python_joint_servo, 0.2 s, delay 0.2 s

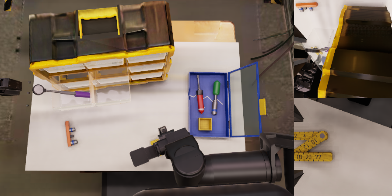R joints -26 -22 96 -106 44 71 62, 170 -23 48, 0 1 -100, 94 35 0, 79. L joints -71 71 -96 -61 83 69 -68, 329 421 263, 1 -83 -56, 17 -55 82, 27. Camera 164 49 975, 18 0 -98, -1 -100 0
right.servo_j([-0.457, -0.385, 1.683, -1.858, 0.766, 1.243, 1.083])
right.gripper.move(0.079)
left.servo_j([-1.244, 1.245, -1.679, -1.070, 1.443, 1.197, -1.180])
left.gripper.move(0.027)

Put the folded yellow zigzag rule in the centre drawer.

right.servo_j([-0.401, -0.358, 1.633, -1.726, 0.714, 1.148, 0.984])
right.gripper.move(0.080)
left.gripper.move(0.028)
